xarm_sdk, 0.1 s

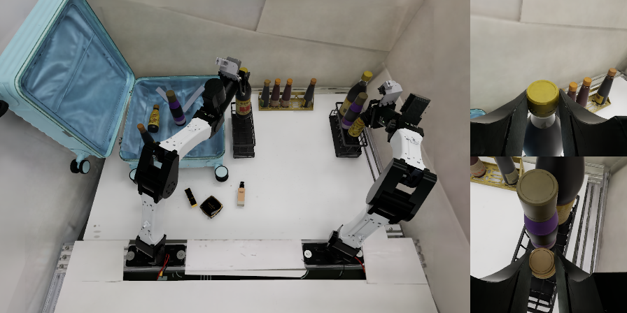R 465 -462 196, 88 21 -43, 23 -97 0, 25. L 568 -3 308, 87 -47 17, -48 -88 1, 32. Camera -151 26 953, 50 0 -87, -1 -100 -1
right.set_servo_cartesian([464.6, -462.4, 196.4, 179.4, -64.7, 14.0])
right.set_gripper_position(225)
left.set_servo_cartesian([567.5, -3.2, 308.5, 2.6, -80.3, 149.0])
left.set_gripper_position(290)

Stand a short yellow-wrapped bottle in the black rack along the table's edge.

right.set_servo_cartesian([468.6, -464.7, 181.0, 180.7, -64.3, 12.8])
right.set_gripper_position(0)
left.set_servo_cartesian([577.0, 2.3, 279.7, 0.0, -81.9, 151.7])
left.set_gripper_position(192)
